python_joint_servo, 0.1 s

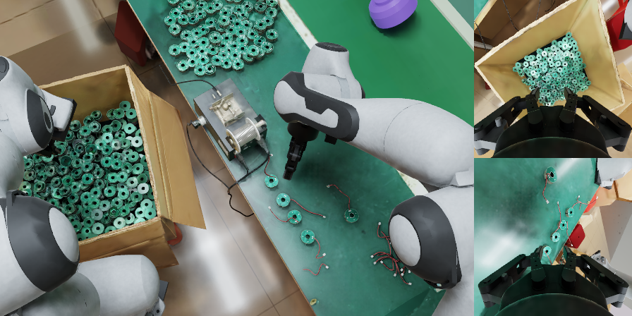R joints 12 30 18 -110 12 109 74, 399 -6 93, -58 6 -82, -81 7 58, 47. L joints 25 -12 13 -155 4 143 77, 318 555 155, 0 0 -100, -100 -4 0, 55. Camera 31 42 1192, 31 8 -95, 24 -97 0
right.servo_j([0.215, 0.531, 0.315, -1.915, 0.202, 1.902, 1.285])
right.gripper.move(0.047)
left.servo_j([0.443, -0.205, 0.226, -2.697, 0.071, 2.491, 1.351])
left.gripper.move(0.055)

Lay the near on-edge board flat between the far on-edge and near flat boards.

right.servo_j([0.238, 0.249, 0.330, -2.154, 0.194, 2.047, 1.326])
right.gripper.move(0.050)
